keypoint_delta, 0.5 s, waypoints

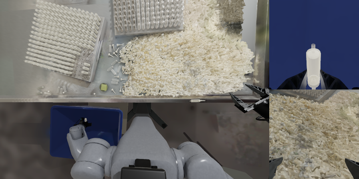R 498 513 -28, -41 59 69, 85 -2 52, 82. L -542 852 -369, -32 94 -6, 95 32 0, 17. Camera 713, -7 100 -5, 100 7 0

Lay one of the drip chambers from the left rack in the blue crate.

L491518499484494500516505500
